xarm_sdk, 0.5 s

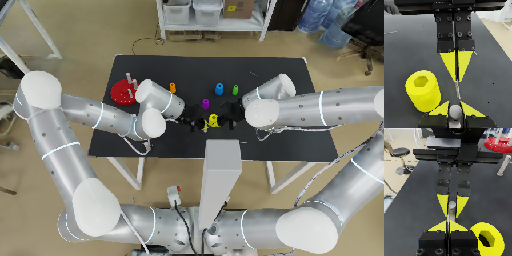R 458 -76 69, -7 70 -71, 99 10 0, 2. L 460 -27 49, -1 -70 -71, -100 1 0, 13. Camera -85 8 969, 50 3 -87, 4 -100 -1
right.set_servo_cartesian([457.8, -75.6, 69.4, -179.7, -44.7, 95.6])
right.set_gripper_position(15)
left.set_servo_cartesian([459.6, -26.7, 49.1, -179.9, -44.7, -90.7])
left.set_gripper_position(127)

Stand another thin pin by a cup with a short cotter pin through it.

right.set_servo_cartesian([461.9, -72.3, 71.8, -179.9, -44.9, 95.5])
right.set_gripper_position(0)
left.set_gripper_position(0)
